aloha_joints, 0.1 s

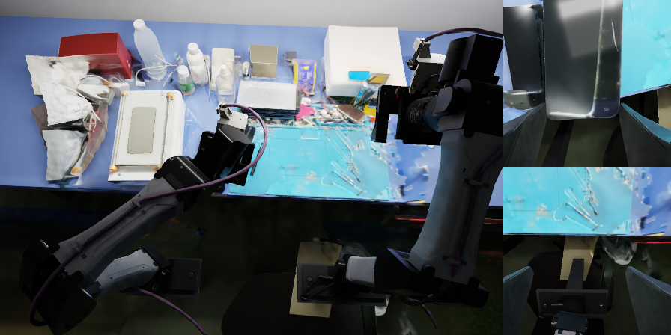R joints -11 86 111 -88 -6 -9, 273 -282 304, 46 2 -89, -1 -100 -2, 87. L joints -41 72 56 -36 -17 -21, 258 63 149, 64 -17 -75, -25 -97 0, 66. Camera -26 -1 872, 36 1 -93, 4 -100 0
[-0.722, 1.249, 0.976, -0.629, -0.296, -0.363, 0.76, -0.200, 1.499, 1.933, -1.539, -0.112, -0.163, 1.00]

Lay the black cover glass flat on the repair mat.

[-0.871, 1.458, 1.029, -0.522, -0.430, -0.519, 0.63, -0.200, 1.499, 1.933, -1.539, -0.112, -0.163, 1.00]
